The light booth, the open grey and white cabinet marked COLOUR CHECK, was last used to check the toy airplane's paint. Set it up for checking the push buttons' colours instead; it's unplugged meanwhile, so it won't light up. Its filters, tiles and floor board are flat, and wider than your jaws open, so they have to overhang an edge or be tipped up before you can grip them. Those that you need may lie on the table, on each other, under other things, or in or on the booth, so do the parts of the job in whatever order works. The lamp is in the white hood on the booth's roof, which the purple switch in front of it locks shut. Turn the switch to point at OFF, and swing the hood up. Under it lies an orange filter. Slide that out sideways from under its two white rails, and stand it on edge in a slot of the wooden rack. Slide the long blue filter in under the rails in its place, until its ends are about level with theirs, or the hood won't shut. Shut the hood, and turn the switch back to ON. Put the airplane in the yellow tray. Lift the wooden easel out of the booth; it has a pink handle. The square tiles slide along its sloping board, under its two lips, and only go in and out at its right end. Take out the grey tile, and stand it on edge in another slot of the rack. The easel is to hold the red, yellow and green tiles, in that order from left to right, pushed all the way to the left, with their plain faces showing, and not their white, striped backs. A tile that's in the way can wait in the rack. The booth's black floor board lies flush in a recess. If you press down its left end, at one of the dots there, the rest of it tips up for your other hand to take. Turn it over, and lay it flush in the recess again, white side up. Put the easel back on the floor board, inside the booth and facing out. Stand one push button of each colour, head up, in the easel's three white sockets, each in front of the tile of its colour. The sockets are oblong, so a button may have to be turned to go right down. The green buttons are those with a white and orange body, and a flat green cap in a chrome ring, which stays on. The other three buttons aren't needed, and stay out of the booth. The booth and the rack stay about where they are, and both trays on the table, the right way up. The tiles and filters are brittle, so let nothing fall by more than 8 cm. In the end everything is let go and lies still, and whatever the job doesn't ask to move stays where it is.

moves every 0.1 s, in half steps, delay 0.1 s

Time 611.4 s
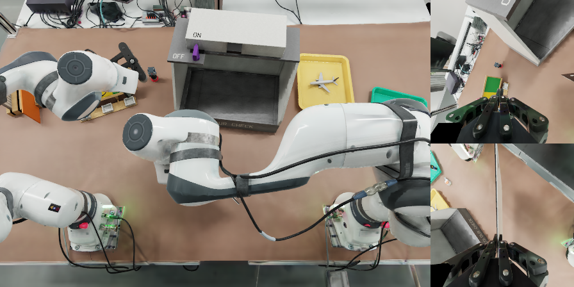C570 R480689306517598513432522430004e586610285 L418685377493585552550548428000e367597243

R488486503492516517495
R492488503497512512495
R494488501501510510495
R492490499501508508495
